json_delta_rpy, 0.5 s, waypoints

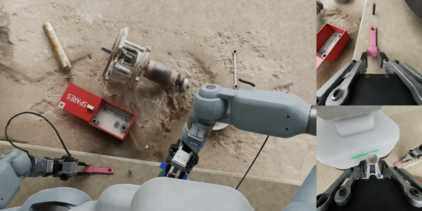R 121 5 404, -69 25 -68, 33 94 1, 34. L 115 324 118, 8 -65 -75, -99 -12 0, 24. Camera 100 44 1551, 21 3 -98, 14 -99 0

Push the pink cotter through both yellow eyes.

{"right": {"position": {"x": 0.5, "y": 0.3, "z": -14.6}, "rotation": {"roll": 0.0, "pitch": 0.1, "yaw": -0.1}, "grip": 0.00}, "left": {"position": {"x": -1.8, "y": -1.2, "z": -0.9}, "rotation": {"roll": 0.0, "pitch": 0.2, "yaw": 0.1}, "grip": 0.00}}
